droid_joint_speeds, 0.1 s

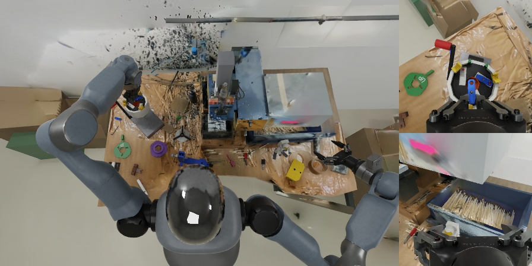R joints -120 39 108 93 37 -24 -76, 294 -572 282, 70 40 -60, 49 -87 -2, 103. L joints 94 69 -44 -86 138 10 -58, 547 313 305, 14 16 -98, 85 -53 4, 13. Camera -16 -15 1283, 36 1 -93, -1 -100 -1

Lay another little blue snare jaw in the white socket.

[0.00, 0.00, 0.00, 0.00, 0.00, 0.00, 0.00, 0.00, -0.01, 0.04, 0.06, -0.08, 0.17, -0.05, 0.11, 1.00]
